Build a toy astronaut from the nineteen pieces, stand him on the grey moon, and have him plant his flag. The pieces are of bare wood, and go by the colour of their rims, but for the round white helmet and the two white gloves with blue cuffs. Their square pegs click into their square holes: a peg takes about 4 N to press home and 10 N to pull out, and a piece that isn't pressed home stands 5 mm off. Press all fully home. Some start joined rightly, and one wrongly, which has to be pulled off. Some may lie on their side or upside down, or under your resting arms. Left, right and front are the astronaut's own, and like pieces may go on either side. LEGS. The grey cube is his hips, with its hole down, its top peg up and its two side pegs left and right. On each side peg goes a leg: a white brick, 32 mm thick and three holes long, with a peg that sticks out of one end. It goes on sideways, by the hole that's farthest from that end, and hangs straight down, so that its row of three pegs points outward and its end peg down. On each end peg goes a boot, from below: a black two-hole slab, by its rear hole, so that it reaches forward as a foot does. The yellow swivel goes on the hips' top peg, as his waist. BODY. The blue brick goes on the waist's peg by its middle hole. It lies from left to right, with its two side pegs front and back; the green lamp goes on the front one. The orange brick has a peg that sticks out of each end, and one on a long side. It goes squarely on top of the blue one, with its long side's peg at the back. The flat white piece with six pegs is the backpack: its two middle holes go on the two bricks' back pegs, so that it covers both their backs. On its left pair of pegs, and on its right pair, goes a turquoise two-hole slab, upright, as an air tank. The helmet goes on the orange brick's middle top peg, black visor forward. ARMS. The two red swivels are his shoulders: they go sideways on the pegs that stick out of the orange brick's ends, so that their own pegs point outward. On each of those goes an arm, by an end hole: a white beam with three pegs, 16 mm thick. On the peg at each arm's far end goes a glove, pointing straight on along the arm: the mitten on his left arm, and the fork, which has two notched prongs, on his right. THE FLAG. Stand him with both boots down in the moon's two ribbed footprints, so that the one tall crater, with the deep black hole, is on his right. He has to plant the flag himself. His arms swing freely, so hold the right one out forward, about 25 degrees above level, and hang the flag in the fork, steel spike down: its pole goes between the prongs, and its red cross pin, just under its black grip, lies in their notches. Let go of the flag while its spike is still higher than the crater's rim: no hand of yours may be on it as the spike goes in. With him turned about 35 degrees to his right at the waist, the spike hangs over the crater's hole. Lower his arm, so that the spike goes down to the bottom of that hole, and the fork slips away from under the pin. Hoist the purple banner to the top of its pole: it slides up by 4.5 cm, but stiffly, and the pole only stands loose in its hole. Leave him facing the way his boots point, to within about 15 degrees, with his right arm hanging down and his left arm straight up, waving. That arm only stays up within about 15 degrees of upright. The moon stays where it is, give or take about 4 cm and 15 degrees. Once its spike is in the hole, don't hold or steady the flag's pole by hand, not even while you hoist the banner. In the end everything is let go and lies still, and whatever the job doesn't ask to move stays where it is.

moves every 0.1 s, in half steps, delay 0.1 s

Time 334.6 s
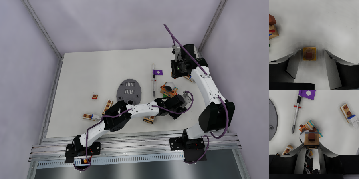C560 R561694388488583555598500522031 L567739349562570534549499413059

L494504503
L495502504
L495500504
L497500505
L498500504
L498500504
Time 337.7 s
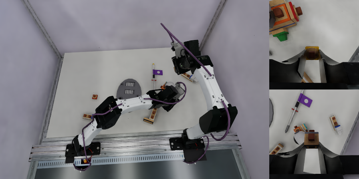C560 R563682390487576563591484539031 L555727354561573532556489418030

R461450471524470483490 L426448512470484484490
R460456473524472483490 L429442511469484482490
R461466475524474483490 L435438512472484481490
R458476472524474483490 L434436511470482480490
R455480470525474482490 L431438507467482481490
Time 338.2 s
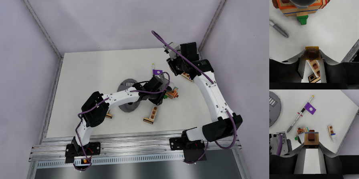C560 R555674386480569570581471552031 L538722360561574527565472429030

R460482473523476485490 L441446501468484483490
R457476471528476485490 L438446497466484483490
R457474469531476487490 L435446496464482482490
R463478472526480489490 L445454489469486486490
R458476467530478491490 L440450489468484483490
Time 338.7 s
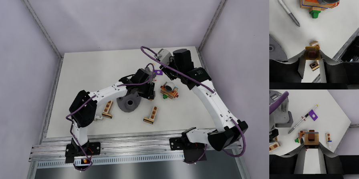C560 R545671379472561574568458560031 L524715363565573523570455445030

R456476464532476490490 L438446486464484482490
R463486467527480491490 L447456481468488483490
R460480459531478491490 L441450483466484483490
R460474459537478494490 L442446481465482480490
R468482466530482495490 L456456477470488484490
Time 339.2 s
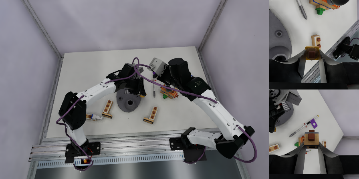C560 R536668372462551578555445563031 L512709365568570521572442462031

R460480459532480499490 L448450478466484483490
R458478460536480500490 L445446476464484479490
R447486446540478501490 L435444469458480476490
R438484437543472504490 L429438468457478473490
R462478460535484507490 L456448468466486478490
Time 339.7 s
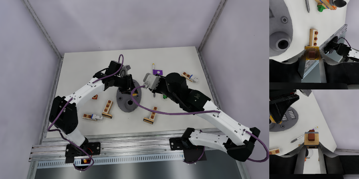C560 R527667363450539577543434561031 L501703365572567519570431481031

R466482466533490510490 L466452465466488478490
R458488463533490515490 L469456464466488478490
R456500459529488513490 L467462467465488480490
R451510455525488513490 L466458469468488479490
R455510461521494515490 L472454467471488478490
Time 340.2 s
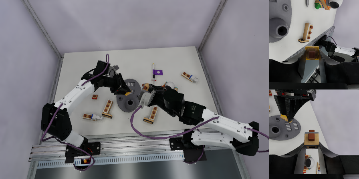C560 R515668351436523573535424554031 L490696362577561518561421504031

R451522456521494515490 L472456463469488477490
R465516468516496513490 L480464469473492482490
R473526475512498506490 L484464474475494483490
R477532475507498504490 L489468474475494483490
R472552463507494499490 L485470472473492482490
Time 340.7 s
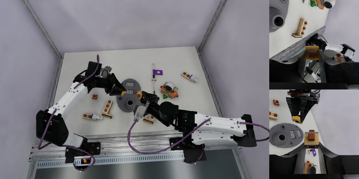C560 R507673344430513570535421550031 L485690360581556519553417519031

R467568456505490494490 L483466471474490480490
R479550471505494496490 L491466475481494484490
R475524496 L491462473475490478490
R471502517503502504490 L491458473470486475490
R475498518502504505490 L493464478473488477490
